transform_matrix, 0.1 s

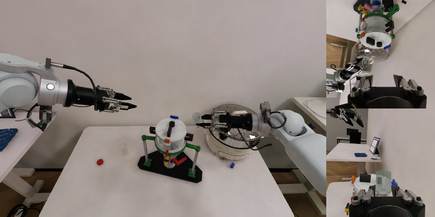R 556 -147 380, 26 93 -24, 96 -25 8, 36. L 503 108 519, 45 -75 -50, 86 51 0, 48. Camera 100 -9 833, 76 2 -65, 2 -100 -1
right matrix: -0.016 0.964 0.265 0.556 0.250 -0.252 0.935 -0.147 0.968 0.081 -0.237 0.380; gripper: 0.036
left matrix: -0.250 0.860 0.446 0.503 0.428 0.511 -0.746 0.108 -0.869 0.005 -0.495 0.519; gripper: 0.048

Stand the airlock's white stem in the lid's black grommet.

right matrix: -0.010 0.969 0.246 0.563 0.165 -0.241 0.956 -0.111 0.986 0.051 -0.158 0.394; gripper: 0.000
left matrix: -0.251 0.859 0.446 0.503 0.429 0.512 -0.745 0.109 -0.868 0.004 -0.497 0.518; gripper: 0.049
